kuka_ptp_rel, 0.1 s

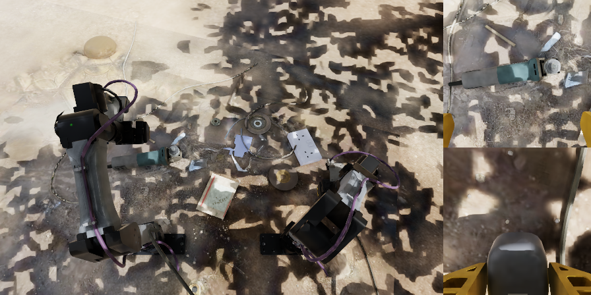R joints -47 78 44 -49 -5 -44, 169 -388 52, 15 -3 -99, -4 -100 3, 41. L joints 14 77 99 -84 5 11, 275 281 306, 47 1 -88, 2 -100 -1, 93. Camera -104 -17 926, 47 2 -88, 0 -100 -2

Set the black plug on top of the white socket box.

R: PTP_REL {A1 4.53, A2 3.28, A3 4.29, A4 -0.51, A5 0.47, A6 4.86}
R: GRIP(28.1)
